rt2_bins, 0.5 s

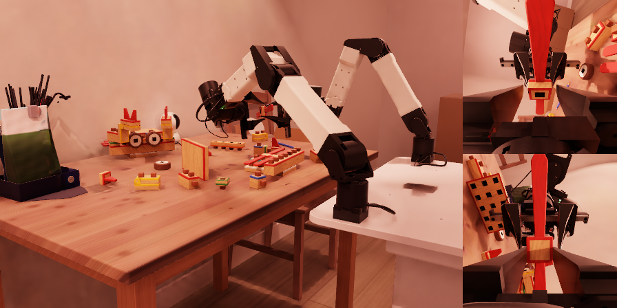R 436 -101 166, 44 89 5, 19 -15 97, 30. L 444 -76 168, -29 -95 -9, -19 15 -97, 47. Camera -296 1139 334, 56 -80 -21, -82 -58 0

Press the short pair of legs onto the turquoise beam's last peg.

0 128 128 128 128 128 128 200 133 161 133 133 125 131 116
